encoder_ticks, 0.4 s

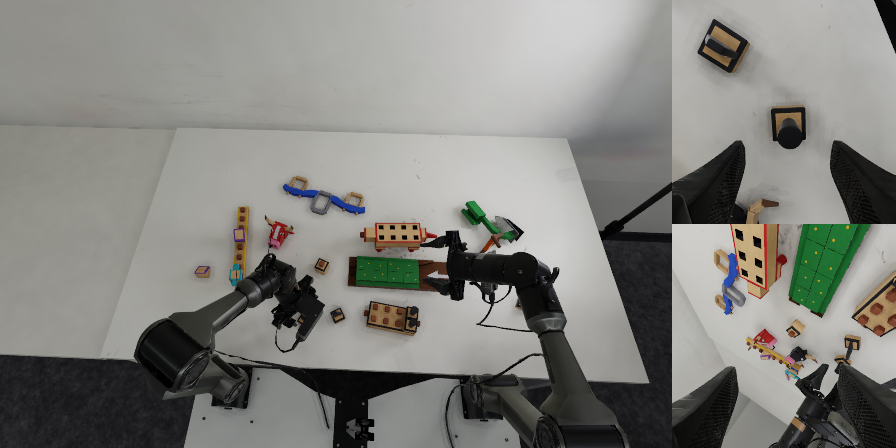R joints 3 64 -52 41 61 62, 246 -153 235, 36 60 -72, -84 -12 -53, 72. L joints -32 84 -43 -12 54 96, 171 145 62, -8 -13 -99, -86 51 0, 61. Camera -81 34 996, 48 3 -88, 4 -100 -1
2084,2780,1454,2517,2741,2757,72,1681,3002,1563,1906,2663,3136,61

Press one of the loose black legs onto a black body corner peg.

2084,2780,1454,2517,2741,2757,71,1670,3013,1575,1912,2638,3118,60
